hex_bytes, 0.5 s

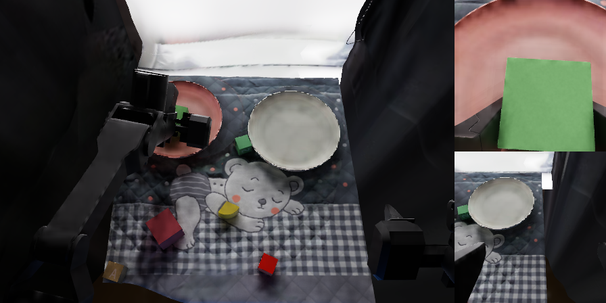R 244 421 121, -2 65 76, 100 2 1, 86. L -117 654 391, 13 78 61, 98 0 -20, 44. Camera 702, 0 90 44, 100 0 0

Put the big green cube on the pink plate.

8008008008008008000007F080C8068117FD7F10A1
